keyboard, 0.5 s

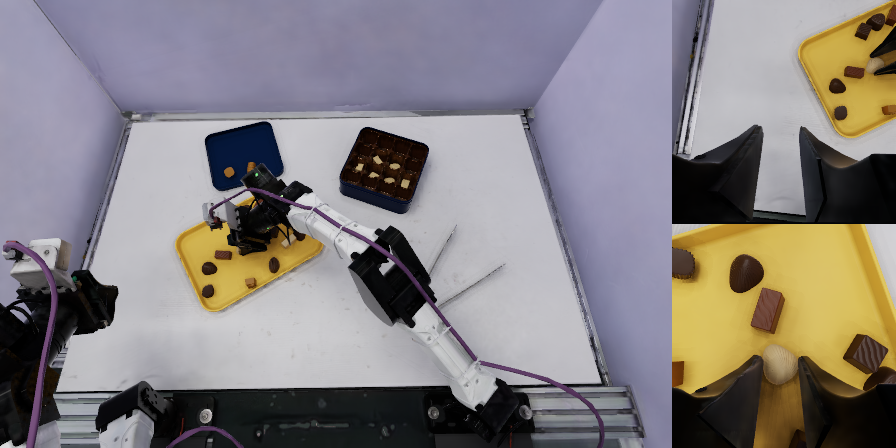R -233 781 329, -77 60 -20, -25 0 97, 30. L -403 592 168, -9 54 84, 99 0 10, 30. Camera 803, -1 90 44, 100 1 0

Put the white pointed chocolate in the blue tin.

R> d16 r84 w23 i5 e2 j5 x6
